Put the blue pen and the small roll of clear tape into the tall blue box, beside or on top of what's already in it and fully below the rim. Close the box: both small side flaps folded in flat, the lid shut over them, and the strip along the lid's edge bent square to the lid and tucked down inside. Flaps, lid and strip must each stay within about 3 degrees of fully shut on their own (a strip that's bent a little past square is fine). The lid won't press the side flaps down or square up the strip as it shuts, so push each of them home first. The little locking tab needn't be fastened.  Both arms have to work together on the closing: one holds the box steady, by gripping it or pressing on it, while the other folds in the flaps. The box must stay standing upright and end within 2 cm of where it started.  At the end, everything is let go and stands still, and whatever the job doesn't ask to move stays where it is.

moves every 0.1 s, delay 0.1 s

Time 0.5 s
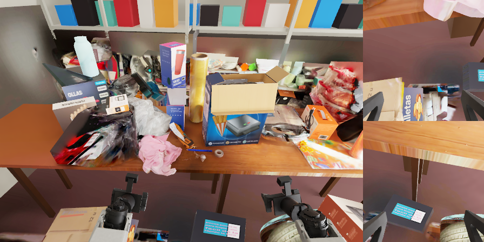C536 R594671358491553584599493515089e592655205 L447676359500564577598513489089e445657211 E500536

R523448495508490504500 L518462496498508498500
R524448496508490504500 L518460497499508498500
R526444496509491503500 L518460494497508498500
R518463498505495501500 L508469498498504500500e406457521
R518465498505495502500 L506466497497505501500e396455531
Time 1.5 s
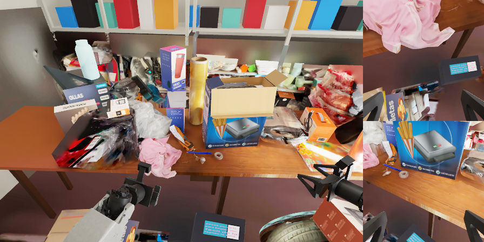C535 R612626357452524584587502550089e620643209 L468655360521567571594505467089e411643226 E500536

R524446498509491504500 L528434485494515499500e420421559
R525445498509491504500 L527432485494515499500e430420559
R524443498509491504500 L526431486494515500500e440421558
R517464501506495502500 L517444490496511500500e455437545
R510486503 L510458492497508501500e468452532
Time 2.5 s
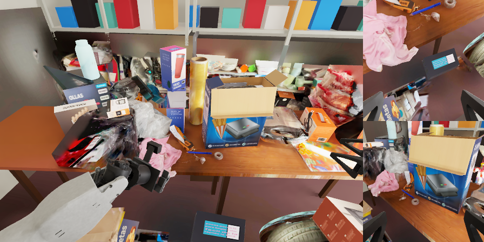C535 R622598355434507575575500566089e632637218 L479631355536571561586501448089e385615248 E500536

R504500501 L501496500
R504499501 L501496500
R504498501 L501496500
R504498501 L501496500
R503499501 L501496500
R502499500 L500496500
L500497500
L500498500
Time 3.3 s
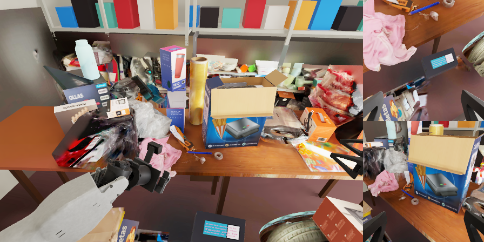C535 R622599355435507575576500566089e632637218 L480631355537571560585500448089e385615248 E500536

L500498500
L500498500
L500498500
L500498500
L500498500
L499498500
L499498500
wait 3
L500498500 B505498500
L500498500 B509497500
B514496500
B517495500
B519494500
B519494500
B519494500
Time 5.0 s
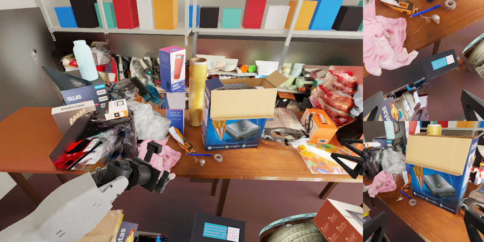C535 R622599353435507576576500565089e631638215 L480632353537571560585500448089e384616247 E500536

B519494500
B519494500
B519494500
B519494500
B519495500
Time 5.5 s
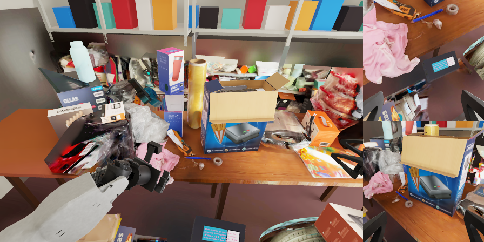C535 R623599354436507577577500564089e629637216 L480631356538571559584500446089e383615251 E500536

B519495500
B519495500
B519494500
B519494500
B519494500
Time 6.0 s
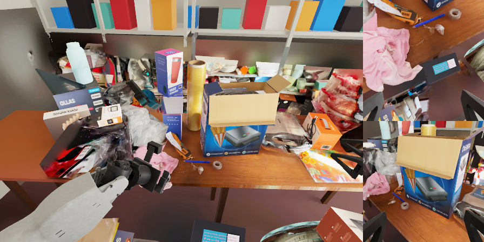C535 R623598354434507575575500566089e633636216 L481630352536571560586500448089e386614245 E500536

B519494500
B519494500
B519494500
B519494500
B519494500
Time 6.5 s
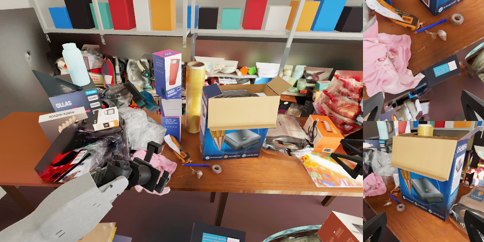C535 R625597355434507575575500566089e635635217 L482629354536571560586500448089e388613247 E500536

B518494500
B518494500
B518494500
B519495500
B519495500
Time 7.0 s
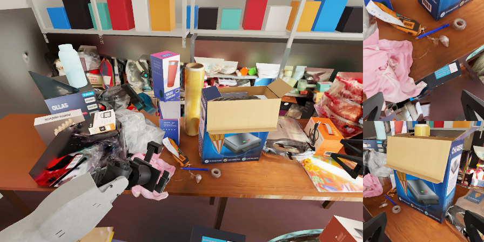C535 R624597354434507575575500566089e634635216 L481630352536571560586500449089e388614244 E500536

B519495500
B519494500
B519494500
B519494500
B519494500
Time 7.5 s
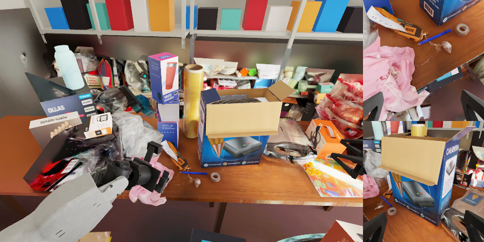C535 R620600353435507576576500565089e628638215 L478632354537571560585500447089e382616248 E500536

B519494500
B519494500
B519494500
B519494500
B519494500
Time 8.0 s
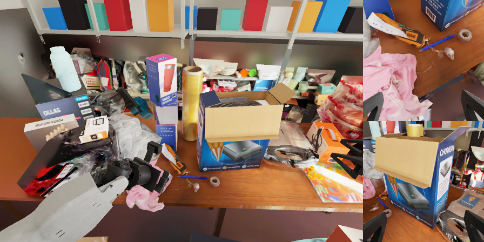C536 R624599354435507576576500565089e633637216 L481631354537571560585500448089e386615247 E500536

B519494500
B519494500
B519494500
B519494500
B519495500
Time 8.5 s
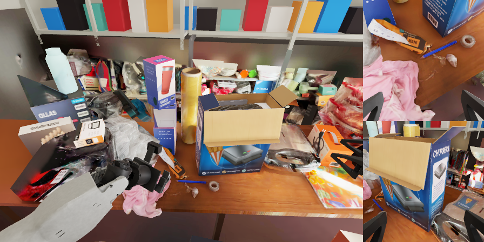C534 R621596357434507575575500566089e632634220 L478628356536571560586500449089e385612248 E500536

B519495500
B519495500
B519494500
B519494500
B519494500
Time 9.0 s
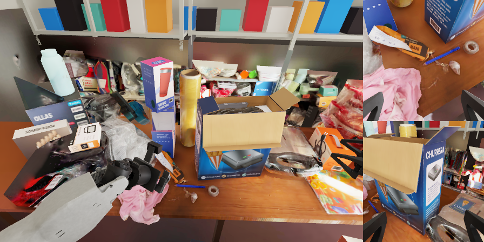C535 R626597355435507576576500565089e635635217 L483629355537571560585500448089e388613248 E500536

B519494500
B519494500
B518494500
B518494501
B518494500
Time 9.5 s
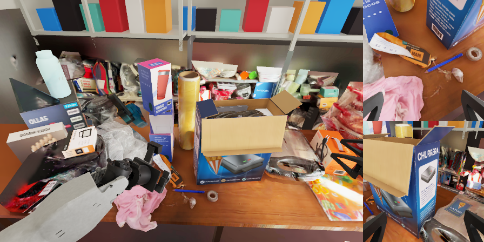C535 R624600351435507575576500565089e633638214 L481632351537571560585500448089e386617244 E500536

B519494500
B514496500
B510497500
B505498500
hold
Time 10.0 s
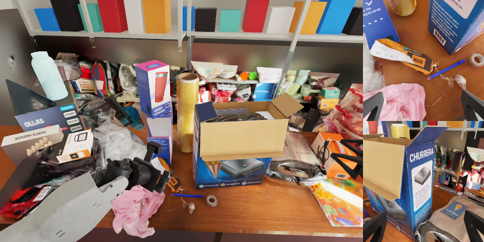C535 R625594353435507576576500565089e632632215 L482626354537571560585500447089e386610248 E500536

hold
hold
L507508502500507502492
L514518504499515504492
L515522508499518506487e490469526
L509515513501517506492e490465529
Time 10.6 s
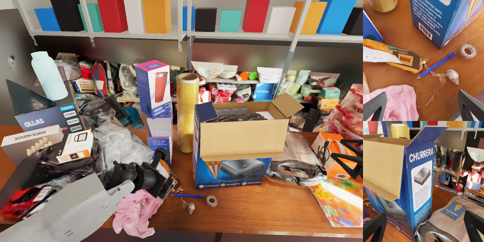C535 R625594352435507576576500565089e632632215 L488634351544574551576499435079e386608251 E500536

L510513515503519506487e493465532
L514518514502523507491e499469534
L516524513501524508486e504472536
L517524514501525508491e509475538
L518524515501526507487e513478540
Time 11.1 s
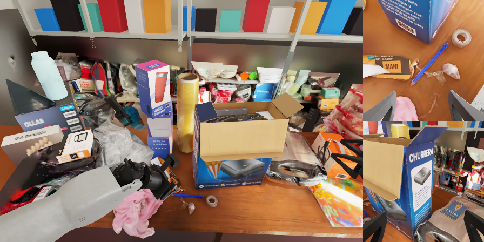C535 R625594352435507576576500565089e632632215 L493643354551577538556504417057e385598262 E500536

L521524514501526507492e518481541
L521524514500526507486e522484540
L521521514501524507491e525488538
L519515514502520506487
L516510511501515504492
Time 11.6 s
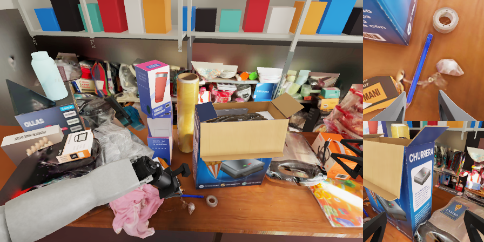C535 R625594352435507576576500565089e632632215 L501657357553583516519506402035e392592277 E500536

L513508508500512503495
L507505506501506502500
L505504504501505502491
L505505502500507502491
L504506503500506502495
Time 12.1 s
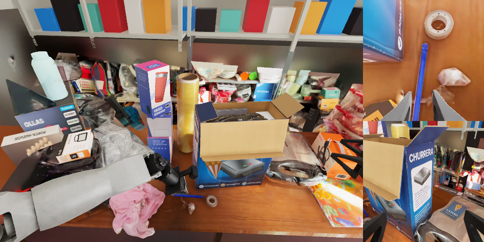C535 R625594352435507576576500565089e632632215 L506661359552585507503506400022e399591284 E500536

L505504505501505502500
L506503502501506502500
L505504501500506502500
L504504503500505501500
L502502503501503501500
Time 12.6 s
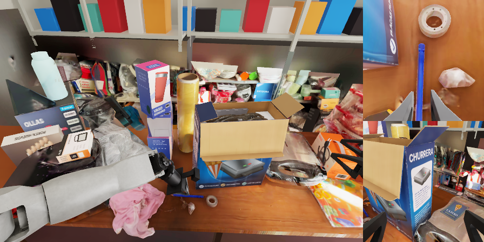C535 R625594352435507576576500565089e632632215 L508664360551586502494506400020e403591288 E500536

hold
hold
hold
hold
hold
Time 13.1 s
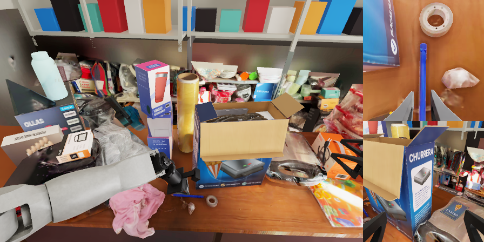C535 R625594352435507576576500565089e632632215 L509665361550586502492507401020e404591288 E500536

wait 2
L500502500
L500505501
L501505500
L500506501
L500507501
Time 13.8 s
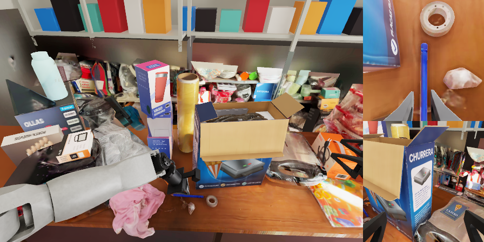C535 R625594352435507576576500565089e632632215 L509666361550586502491507401019e404591289 E500536

L500507500
L500508499
L500508500
L500506500
L500506499
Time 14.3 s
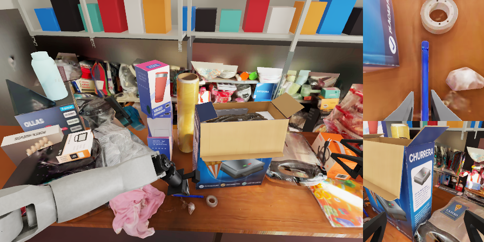C535 R625594352435507576576500565089e632632215 L509669361550587502491507401019e405592289 E500536

L500506499
L500507500
L500508500
L500508500
L500508499
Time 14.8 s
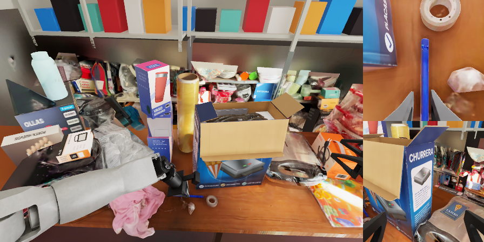C535 R625594352435507576576500565089e632632215 L509671362550587502491507401019e406593289 E500536

L500507499
L500507499
L499509499
L500511499
L500500500500500500500
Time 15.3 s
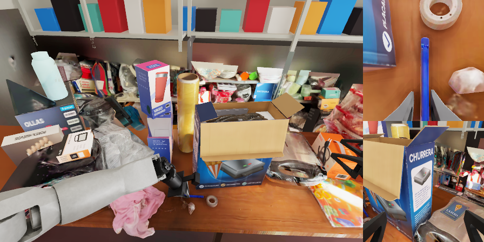C535 R625594352435507576576500565089e632632215 L509672362551586501490507401019e407594289 E500536

L500500500
hold
hold
L500501499500500500481
L500502499500500500481
L500502497499500500492
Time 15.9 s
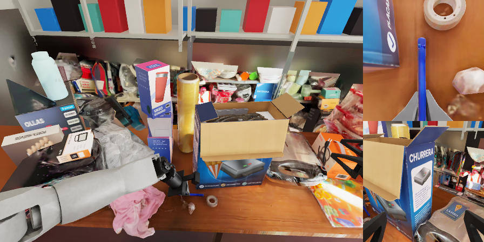C535 R625594352435507576576500565089e632632215 L509672363551586502491508401009e407594289 E500536

L499501498499500500492
L499501498499500500492
L496488497
L492475495
L488461495498498499492
L481453501499495499492
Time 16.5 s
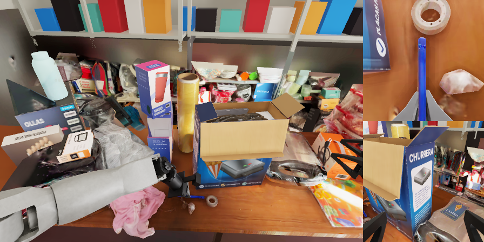C535 R625594352435507576576500565089e632632215 L509669359551586500489506401009e404592288 E500536

L476447501497493498492
L474445497495491497492
L478443497496491497492e475485484
L481442499497492497492e479486486
L489443499498492497492
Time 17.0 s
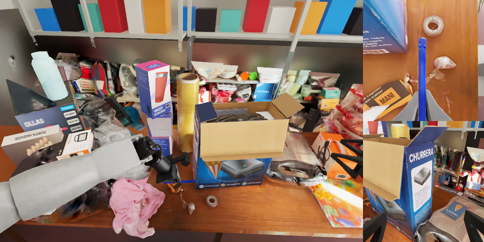C535 R625594352435507576576500565089e632632215 L499642360554584503502502400009e393583283 E500536

L493446497499493498492
L497442499500494498492
L498437503501494497492
L498435504501493497492
L496438503501493498492
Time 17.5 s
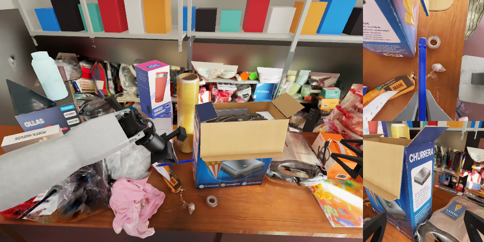C535 R625594352435507576576500565089e632632215 L497615359556582507514499401009e388576282 E500536

L497440502501494498492
L499439503501494498492
L505440506500493498492
L511442509500493498492e498438512
L519446514500495500492e507428520
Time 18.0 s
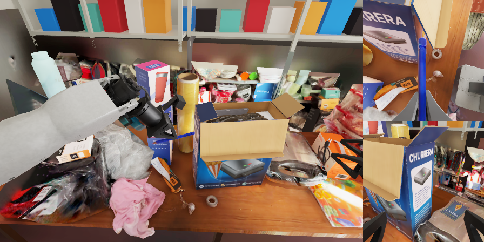C535 R625594352435507576576500565089e632632215 L498590361557581514524500403009e387566284 E500536

L526439521501496500492e516421526
L529442525501497501492e522425528
L532447524e525431528
L532455522e526438526
L528462520e524446521
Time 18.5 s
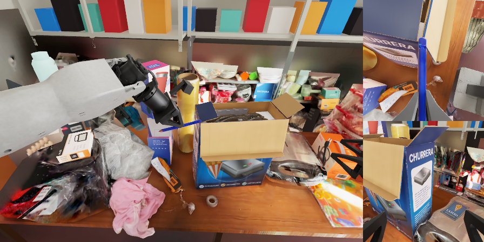C535 R625594352435507576576500565089e632632215 L503580365556582514526498404009e390550289 E500536

L523468517e520455517
L518473513e516465512
L513480508501500501492
L509486505
L506493504
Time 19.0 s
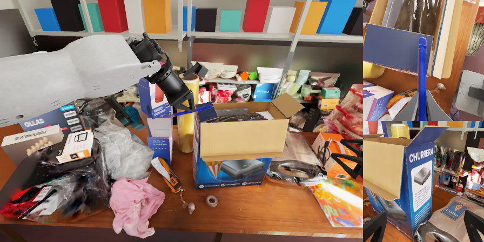C535 R625594352435507576576500565089e632632215 L512570371555582516527501404009e397536295 E500536

L505497503
L503497501e503489501
L502497500e501490499
L502494500
L503491500
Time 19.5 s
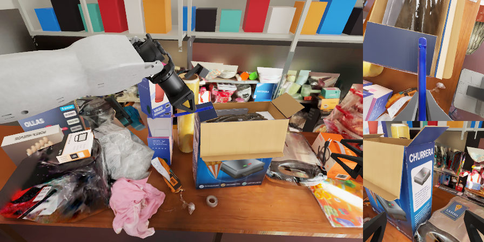C535 R625594352435507576576500565089e632632215 L512572372554583515528499404009e398534296 E500536

L501495500
L501497500
L501497500
L501497499
L501497499
L500497500
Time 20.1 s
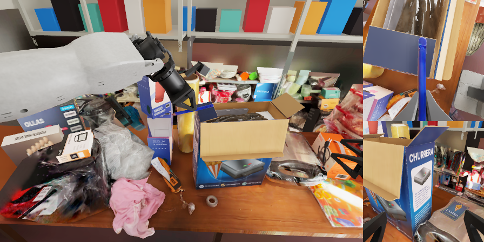C535 R625594352435507576576500565089e632632215 L512570372554583515528500404009e399533297 E500536

L500497500
L500497500
L501497500
L501497500
L501497500
L501498499
L501498499
L500498500
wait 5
L500498500
hold
hold
L514499505500501501492
L528500511500502501492
L538502513500503502492
L530503508499503502492
L528503508499503502492
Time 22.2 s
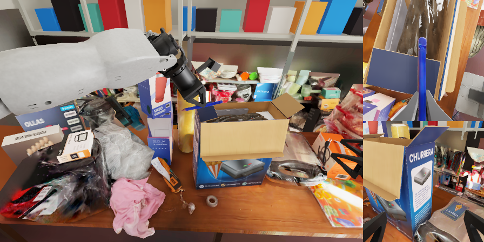C535 R625594352435507576576500565089e632632215 L522570376554583514526500403009e407532302 E500536

L529504513500503503492
L532503518501502503492
L528501510500502502492
L530502507500503502492
L531503512500504503492
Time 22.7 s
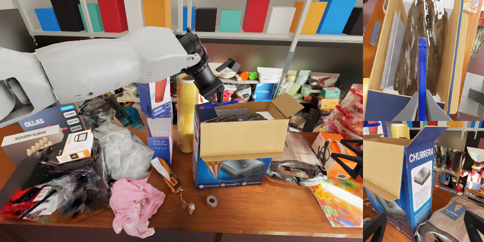C535 R625594352435507576576500565089e632632215 L536571380553584510522499402009e422530309 E500536

L532503518501503504492
L526502511501502503492
L528507506500503502492
L529513509500503502492
L517512512e524512508
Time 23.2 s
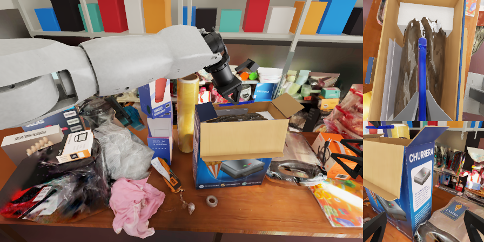C535 R625594352435507576576500565089e632632215 L550573386551586508517499401009e437529314 E500536

L512517505e514518506
L511526499
L506537502
L504539502
L502536500
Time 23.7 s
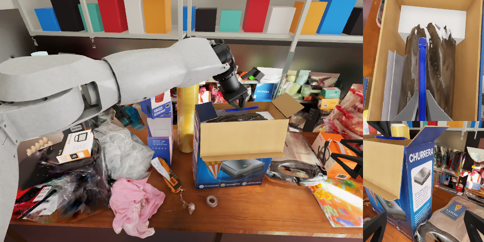C535 R625594352435507576576500565089e632632215 L556582388550586508516500401009e444536317 E500536

L501533500
L500520500500500501514e501517501
L499509500500500501511e501511501
L499502500500500501509
L498502500
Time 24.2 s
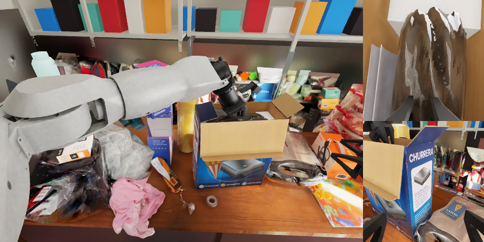C535 R625594352435507576576500565089e632632215 L557592388550586508516500401018e445543317 E500536

L498500501
L498500501
L496477501
L494454500
L493446499
L493449496
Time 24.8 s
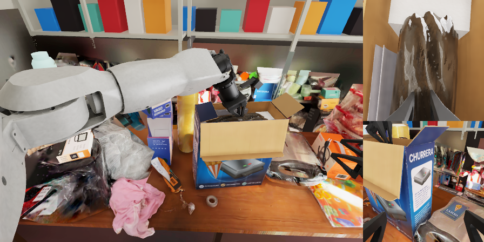C535 R625594352435507576576500565089e632632215 L556584387549587507516499401018e444539317 E500536

L488469488501497500506
L486483482500495499506
L483494474499493499513
L481497470500492499510e464470485
L481490470502493500506
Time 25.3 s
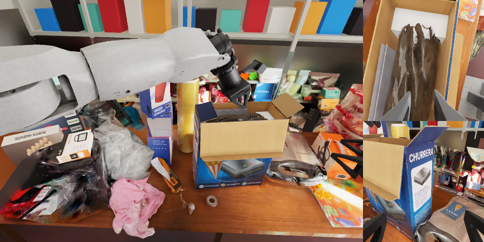C535 R625594352435507576576500565089e632632215 L552573379550586511523499403029e435530314 E500536

L484483468502494498511
L482491469501494499510
L481498466500494499506
L486501479500496500500
L486500478500496499511
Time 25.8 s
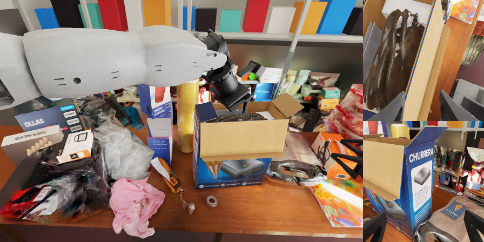C535 R625594352435507576576500565089e632632215 L545569363551584519534500406040e420522307 E500536

L485500474501493499511
L486500461499494498507
L488501477500496499500
L487507481501494499513
L485511478502491498512
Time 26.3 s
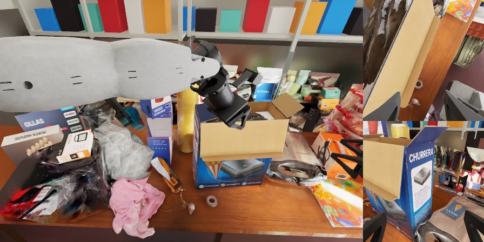C535 R625594352435507576576500565089e632632215 L539569351551582525544500410052e410523302 E500536

L486515466499492498507
L486521473499494499500
L487526482501496499500e484525495
L489528484500497499500e486532497
L491538488499497500500
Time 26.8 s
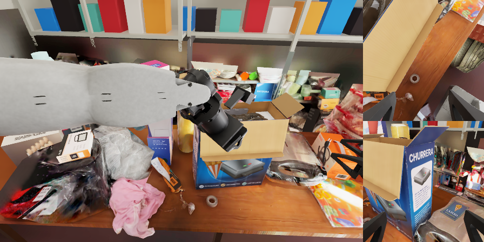C535 R625594352435507576576500565089e632632215 L534576340550580532554501416061e402527298 E500536

L492544492499498501500
L495540496500498500500e495538500
L497524498e496533500
L498529497500498500500e497534500
L495538499
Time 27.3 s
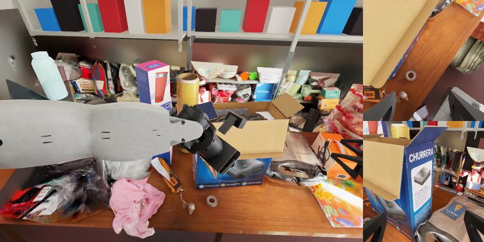C535 R625594352435507576576500565089e632632215 L532592337550580534557500418061e399542298 E500536

L496543498499498500500
L497527499
L497525500e499529496
L498529502501498500500e499536495
L497542501e499541493
